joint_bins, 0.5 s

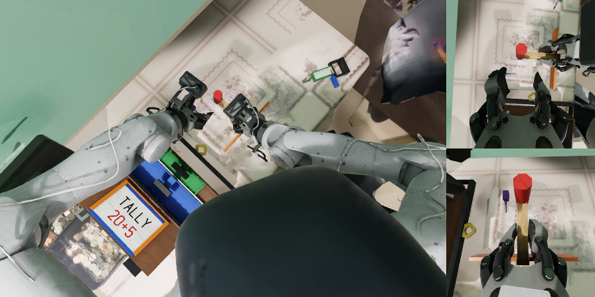R joints -53 -41 18 -107 -38 29 16, 432 -95 109, 72 40 -57, 49 -87 0, 21. L joints -3 -58 26 -95 1 5 -17, 452 -3 180, 32 -60 -73, -84 -54 7, 52. Camera 190 20 1054, 15 -5 -99, -32 -95 0

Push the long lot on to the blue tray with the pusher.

128 128 128 128 128 128 128 0 130 120 124 137 134 126 124 110
